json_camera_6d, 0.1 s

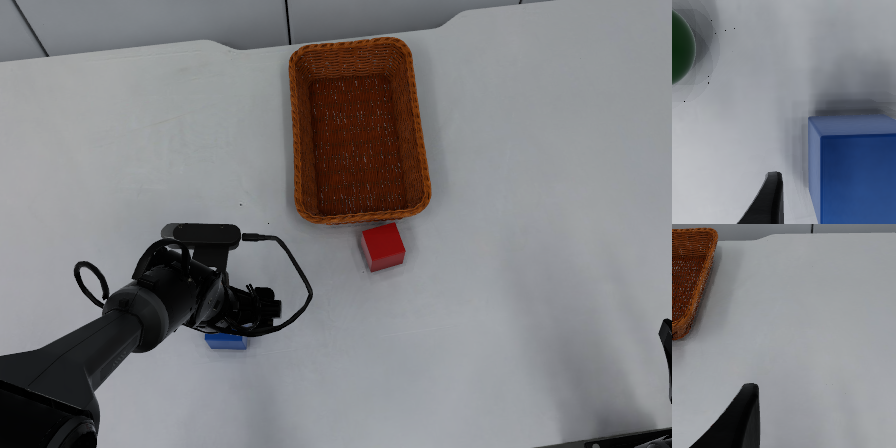R 362 96 643, -12 -62 78, 99 -12 5, 100. L -143 113 875, 0 24 97, 100 2 -1, 86. Camera 923, 0 -40 -92
{"right": {"position": [0.362, 0.096, 0.643], "rotation": [-0.059, -0.775, -0.629, 0.992, -0.119, 0.053], "gripper": 0.100}, "left": {"position": [-0.143, 0.113, 0.875], "rotation": [0.026, -0.971, 0.237, 1.000, 0.024, -0.009], "gripper": 0.086}}

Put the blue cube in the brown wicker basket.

{"right": {"position": [0.362, 0.096, 0.643], "rotation": [-0.059, -0.775, -0.629, 0.992, -0.119, 0.052], "gripper": 0.100}, "left": {"position": [-0.143, 0.129, 0.907], "rotation": [0.027, -0.969, 0.245, 1.000, 0.026, -0.008], "gripper": 0.085}}
